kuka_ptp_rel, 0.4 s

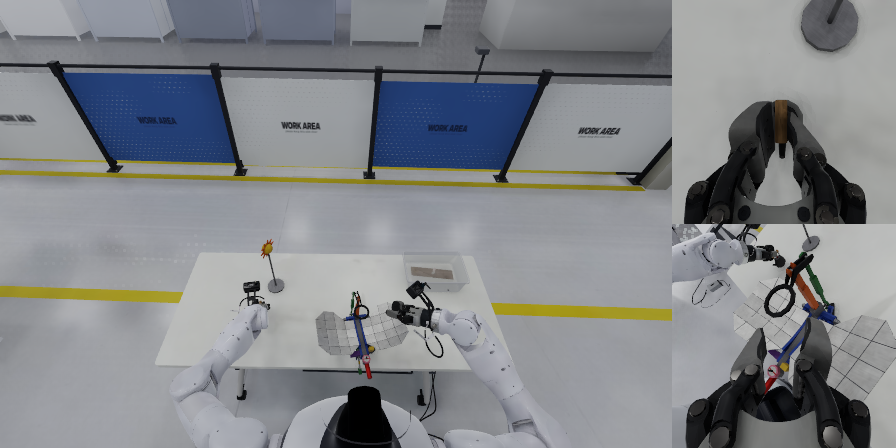R joints -56 -33 69 -112 6 -10 50, 447 -136 350, 40 84 -36, 71 -53 -46, 36. L joints 32 -44 -22 -67 12 29 -24, 608 394 84, 68 15 -71, 22 -98 0, 11. Camera -101 44 1323, 70 2 -71, 3 -100 0

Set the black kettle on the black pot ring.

R: GRIP(36.6)
L: PTP_REL {A1 -0.83, A2 1.28, A3 -0.05, A4 -2.08, A5 -0.02, A6 0.86, A7 -1.42}
L: GRIP(0.0)
